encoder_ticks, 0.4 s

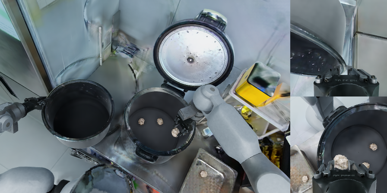R joints -95 -51 64 100 46 9 -82, 386 -241 343, -12 7 -99, 77 64 -5, 36. L joints 33 33 40 -124 76 1 -3, 422 445 223, 78 -15 -61, 10 99 -12, 18. Camera -1 -4 1196, 53 -5 -85, 22 -96 19
962,1471,2779,3189,2576,2153,1117,36,2421,2423,2507,640,2911,2060,2009,18

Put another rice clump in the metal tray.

1095,1570,2601,3175,2537,2199,1059,35,2423,2423,2504,642,2907,2051,2010,0
